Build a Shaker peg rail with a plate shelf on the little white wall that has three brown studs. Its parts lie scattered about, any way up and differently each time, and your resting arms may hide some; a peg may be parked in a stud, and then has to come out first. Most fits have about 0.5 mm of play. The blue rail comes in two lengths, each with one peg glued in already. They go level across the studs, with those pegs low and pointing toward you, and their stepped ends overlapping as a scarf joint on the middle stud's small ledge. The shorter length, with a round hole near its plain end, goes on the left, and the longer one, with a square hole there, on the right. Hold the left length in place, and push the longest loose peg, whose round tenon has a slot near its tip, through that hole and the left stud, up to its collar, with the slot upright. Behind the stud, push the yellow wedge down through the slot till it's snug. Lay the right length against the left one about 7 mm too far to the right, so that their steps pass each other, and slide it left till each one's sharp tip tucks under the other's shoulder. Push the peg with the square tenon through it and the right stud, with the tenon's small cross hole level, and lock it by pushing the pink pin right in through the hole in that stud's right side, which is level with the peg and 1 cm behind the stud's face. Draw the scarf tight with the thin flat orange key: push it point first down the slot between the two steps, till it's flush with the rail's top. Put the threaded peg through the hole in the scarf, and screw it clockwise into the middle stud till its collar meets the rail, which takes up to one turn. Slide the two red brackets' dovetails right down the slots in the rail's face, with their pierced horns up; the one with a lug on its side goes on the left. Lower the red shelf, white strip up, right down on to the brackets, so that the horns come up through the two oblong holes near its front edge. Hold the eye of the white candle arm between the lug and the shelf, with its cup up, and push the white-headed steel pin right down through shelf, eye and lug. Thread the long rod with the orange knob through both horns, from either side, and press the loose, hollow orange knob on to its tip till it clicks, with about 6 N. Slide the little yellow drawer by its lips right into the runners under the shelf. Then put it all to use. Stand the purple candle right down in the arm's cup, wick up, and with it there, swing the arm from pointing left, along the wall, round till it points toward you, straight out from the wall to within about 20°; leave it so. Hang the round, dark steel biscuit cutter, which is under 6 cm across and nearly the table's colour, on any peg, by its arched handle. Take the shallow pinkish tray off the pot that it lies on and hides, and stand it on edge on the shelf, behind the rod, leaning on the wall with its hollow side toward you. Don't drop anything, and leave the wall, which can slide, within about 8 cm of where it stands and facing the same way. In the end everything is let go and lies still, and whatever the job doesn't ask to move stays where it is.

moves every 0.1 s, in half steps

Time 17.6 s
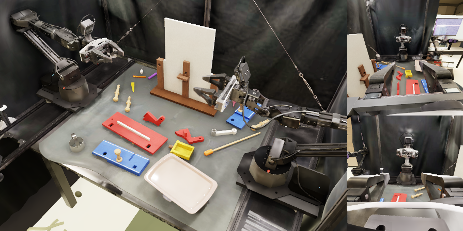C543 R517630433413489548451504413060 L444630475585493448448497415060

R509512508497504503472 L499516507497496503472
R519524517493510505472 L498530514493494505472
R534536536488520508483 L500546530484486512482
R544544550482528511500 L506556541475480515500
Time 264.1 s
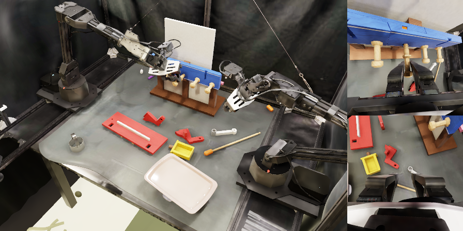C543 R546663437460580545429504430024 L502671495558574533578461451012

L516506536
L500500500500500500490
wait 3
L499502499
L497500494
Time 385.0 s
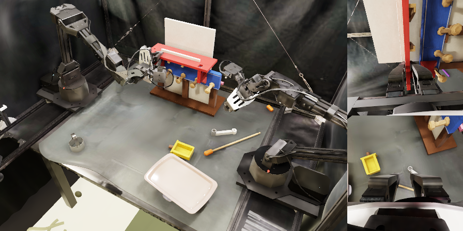C543 R546663437461580545429504430019 L486645502560502580497600499010

L499506499
L499508499500500503491
L500508500
L499508501
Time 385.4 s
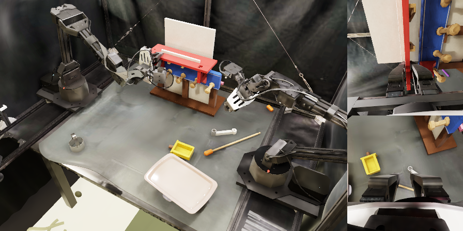C543 R546663437461580545429504430019 L486646502560502580497600499010

L499512501
L499516499
L499516499
L499520499
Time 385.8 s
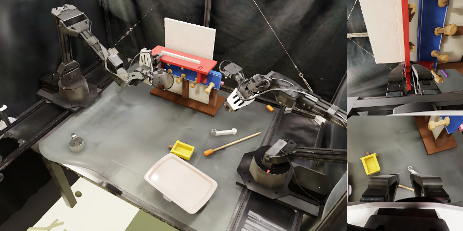C543 R546663437461580545429504430019 L486648502560503580497600499010

L499520501
L500518500
L500518500
L499518501
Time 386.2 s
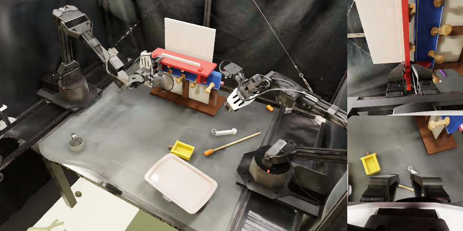C543 R546663437461580545429504430019 L487651502560503580497600499010

L497518500
L499516499
L499518499
L499516501
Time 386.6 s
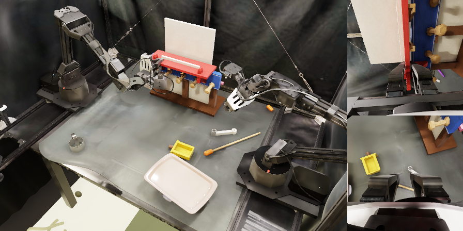C543 R546663437461580545429504430019 L486654502560503580497600499010

L499516501
L499518499
L499518499
L499514499
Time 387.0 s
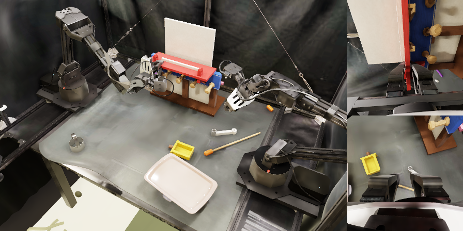C543 R546663437461580545429504430019 L487656502560503580497600499010

L499512499
L499512501
L497512500
L497510500
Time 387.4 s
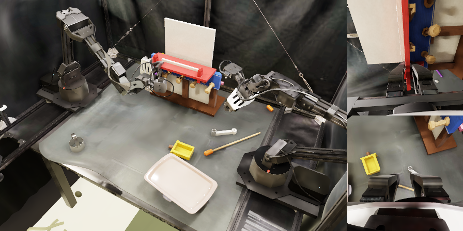C543 R546663437461580545429504430019 L487657502560502580497600500010

L497510500
L497510500
L497510500
L497510500
L497508500
L499508501
L499508501
L499506501
L499506499
L500504500499500501514
L500500503500500500512
L500498503500500500509
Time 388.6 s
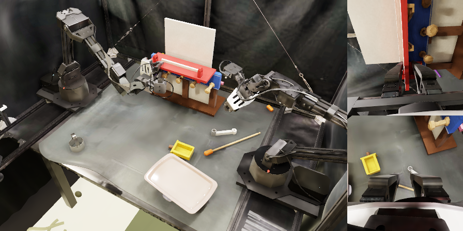C543 R546663437461580545429504430019 L486658502560503580497600498020

L500492500
L495492493
L492492485
L489492482
L486490477
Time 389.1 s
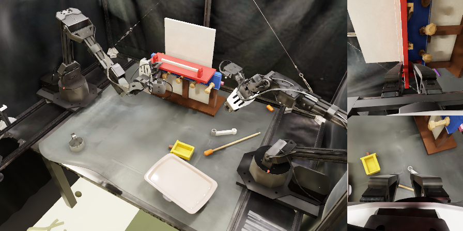C543 R546663437461580545429504430019 L485659501560503580497600498020

L478490464
L471488455
L468482452500502497500
L471478458494504497500
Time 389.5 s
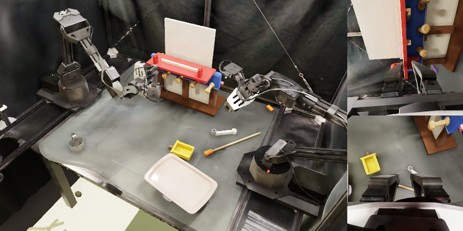C543 R546663437461580545429504430019 L480659495560504580497600498020

L470458470483504492500
L468438476471504487500
L456420492458498481500
L444416503449494481500
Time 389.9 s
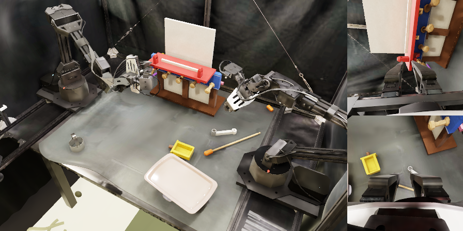C543 R546663437461580545429504430019 L473651492561515578503598480020

L435428530445482483500
L432442552445470486500
L433472577451454491500
L435494590459442498500
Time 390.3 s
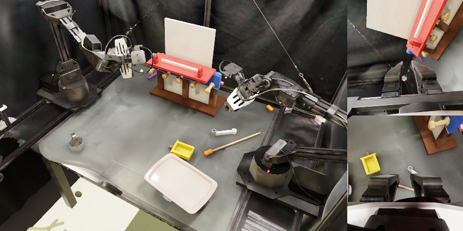C543 R546663437461580545429504430019 L462644502546536581516587453020

L440512597465434503500
L444520595468432506500
L448524591465430506500
L452526589465428503500
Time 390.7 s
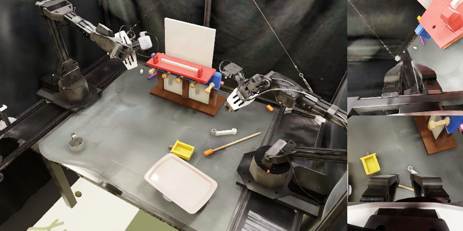C543 R546663437461580545429504430019 L452650519509554584534577446020

L460522583459430495500
L466518580454432488500
L484510577448436472500
L497502575447440457500
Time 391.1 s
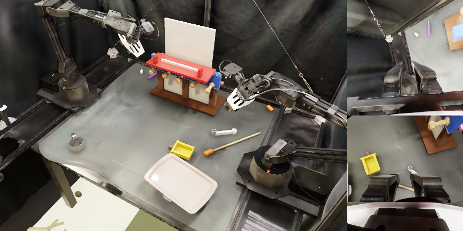C543 R546663437461580545429504430019 L447654534482576562563557448020

L518496576452448443500
L531494579458452436500
L545508584467456438500
L551522589474456442500
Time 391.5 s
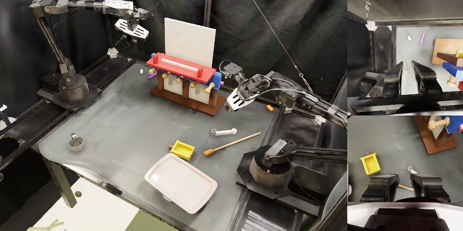C543 R546663437461580545429504430019 L450657548497593537591517463020

L546552587479460457500
L540580584480464468500
L522610571482468484500
L509622562483470492500
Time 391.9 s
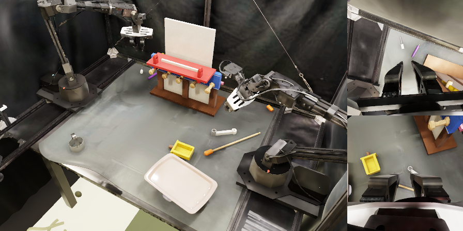C543 R546663437461580545429504430019 L455669561507596526599498484020

L498618544484476499500
L490610534485480502500
L489592525489486503500
L487580518493492505500
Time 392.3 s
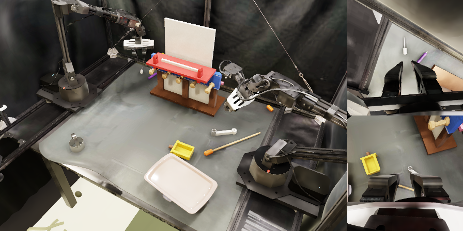C543 R546663437461580545429504430019 L454691567502599517600498501020

L492560512
L496548510497502503500
L499524510
L499508507
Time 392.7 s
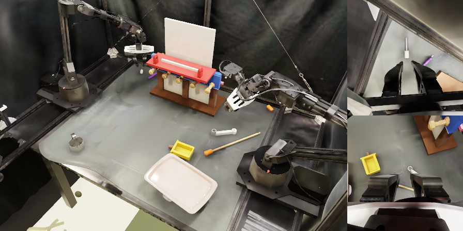C543 R546663437461580545429504430019 L453699568500599515600499503020

L497500506
L499498504
L500498506
L500498506
L500498506
L500498506
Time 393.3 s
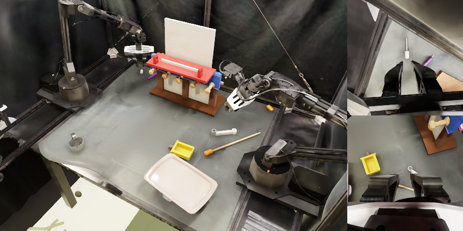C543 R546663437461580545429504430019 L453699568500599515600500501020

L502498504
hold
hold
hold
L501504501501500499513
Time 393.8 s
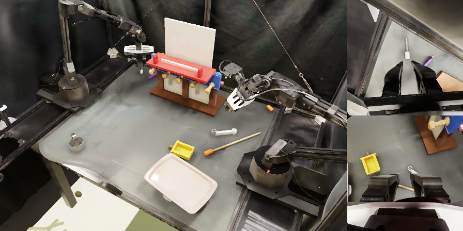C543 R546663437461580545429504430019 L453699568500599515600500501023

L502508504501502499513
L500514503500502500508
L497518500
L496520499499502501500
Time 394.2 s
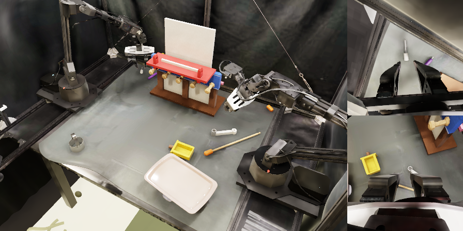C543 R546663437461580545429504430019 L454701569501599516600499500032

L493518499
L493518499
L493520499
L493518496
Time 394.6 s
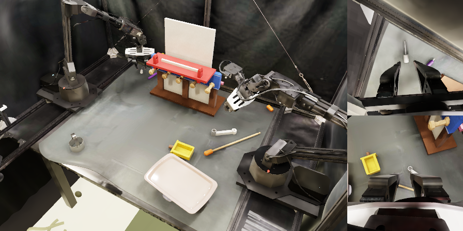C543 R546663437461580545429504430019 L454703570502599516600499499032

L493518496
L493520496
L493518496
L494518497
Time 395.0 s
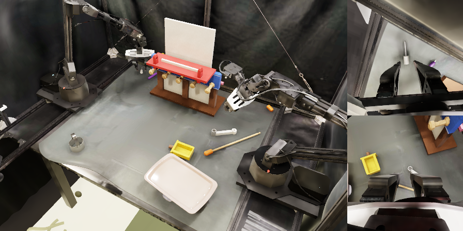C543 R546663437461580545429504430019 L454706570502599516600499498032

L494520497
L494516497
L493514496
L493512496
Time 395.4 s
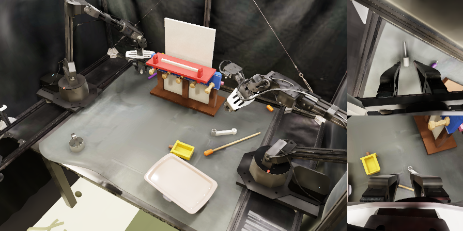C543 R546663437461580545429504430019 L454708570502599516600499498032

L493510496
L494510495
L491512495
L491512495
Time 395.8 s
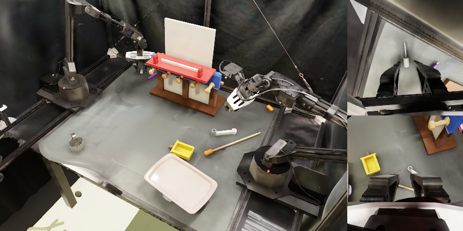C543 R546663437461580545429504430019 L454709570502599516600499498032

L493512496
L493510496
L494508495
L494506495
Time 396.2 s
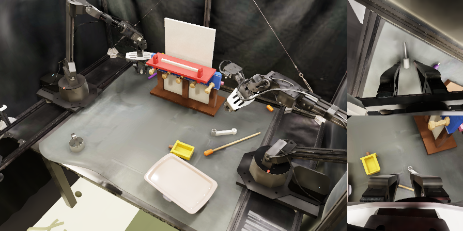C543 R546663437461580545429504430019 L454710570502599516600499498032

L493506493
L493506493
L494504495
L500500500500500500500
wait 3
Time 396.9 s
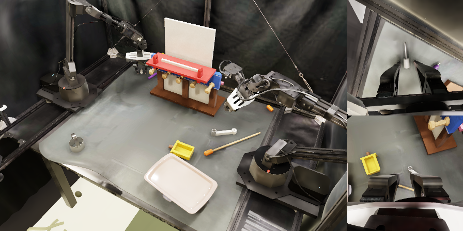C543 R546663437461580545429504430019 L454710570502599516600499498032

L500500500500500500468
L500500500500500500468
L500500500500500500480
L499500499500500500487
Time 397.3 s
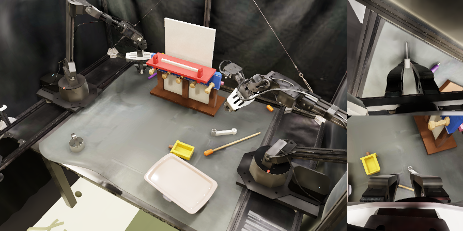C543 R546663437461580545429504430019 L454710570502599516600499498013

L499500499500500500487
L499500499500500500487
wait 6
L500484500
L499470499499500501490
L500454494
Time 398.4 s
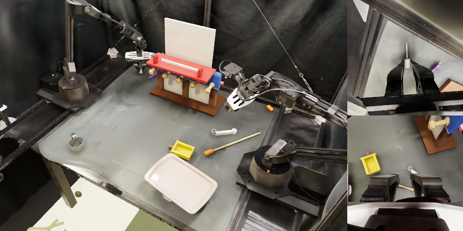C543 R546663437461580545429504430019 L452709570500599515600500499013

L504442493500504497490
L501442469501514496490
L494446446501522493490
L483450412501536490490
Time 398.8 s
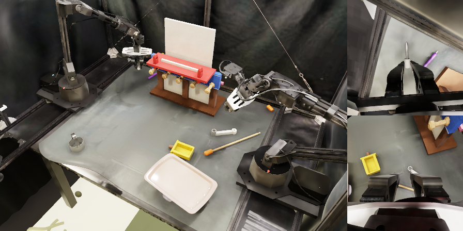C543 R546663437461580545429504430019 L450700564503599515600499490013

L472448391499546489490
L467448381501554487490
L461452379502560486490
L463462383504568487490
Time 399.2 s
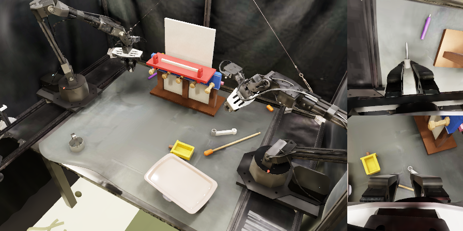C543 R546663437461580545429504430019 L443691544514598513590492458013

L466470388505574486490
L480472396506582487490
L491472403508586488490
L508470410508590491490
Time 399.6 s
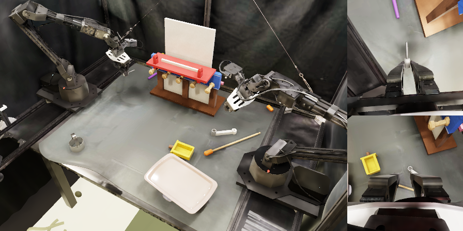C543 R546663437461580545429504430019 L440685527527596507558489419013

L517472416510592495490
L527474416511592499490
L535470416511592499490
L536470412510592498490
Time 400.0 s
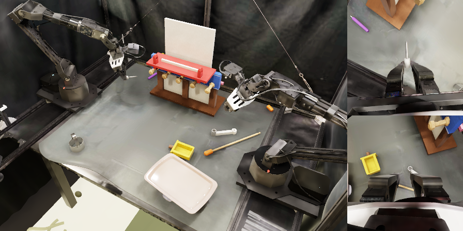C543 R546663437461580545429504430019 L443681512529596497504496400013

L534474409508590500490
L529476405510588501490
L525478401509588502490
L527480395507586501490
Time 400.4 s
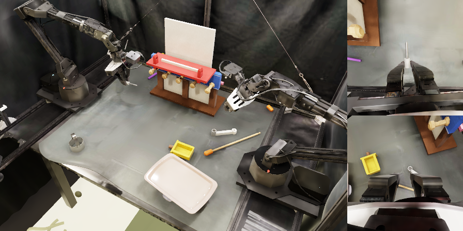C543 R546663437461580545429504430019 L446678497524596489451502413013

L531482391506584503490
L546486386504578501490
L559490381504574501490
L576500380504564501490
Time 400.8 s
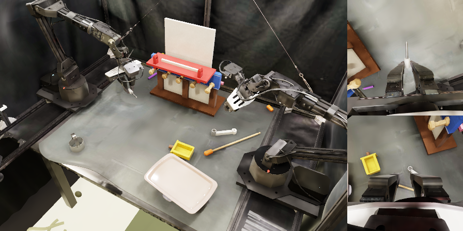C543 R546663437461580545429504430019 L452676481517597484419504442013

L586510378503558503490
L592528383503548503490
L590540388503544503490
L585552394502538504490
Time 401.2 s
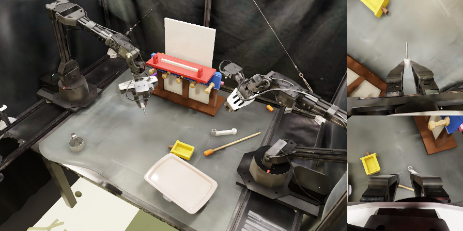C543 R546663437461580545429504430019 L468683460508598484404503473013

L580556400500534503490
L569560411500526503490
L560560422499522501490
L548554435499518501490
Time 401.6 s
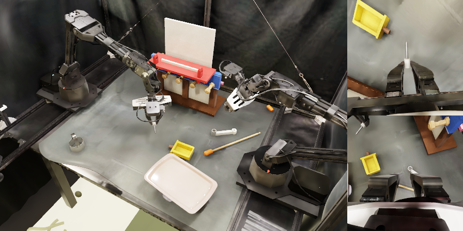C543 R546663437461580545429504430019 L479695448503599485401501488013

L540546444499516501490
L526540456500512500490
L515536465499510499490
L508530473497506497490
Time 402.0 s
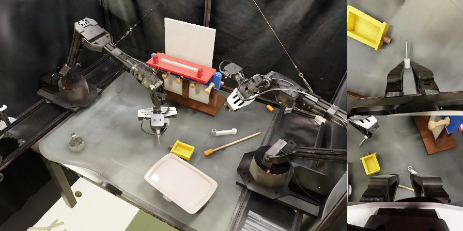C543 R546663437461580545429504430019 L483704444500599487400499493013

L507526477496504499490
L506514481
L505502483
L505492483
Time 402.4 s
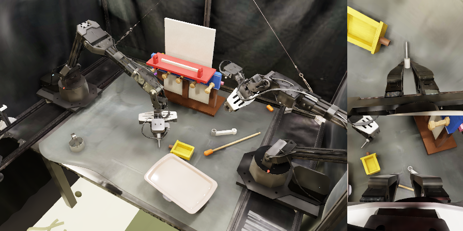C543 R546663437461580545429504430019 L483708443499599487400498494013

L505490483496502496490
L505490483496502496490
L505490486
L504490487
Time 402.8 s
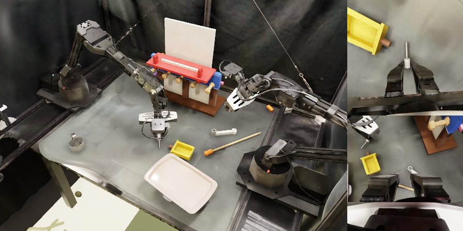C543 R546663437461580545429504430019 L483707442500599486400499494013

L502492489
L501494493
L501496496
L501496499
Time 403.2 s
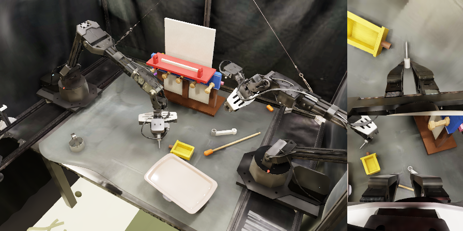C543 R546663437461580545429504430019 L483707441500599485400499495013

L503496500
hold
L501496501
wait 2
L501504501
L501510501
L501514501
L500518503501500499490
L497520503
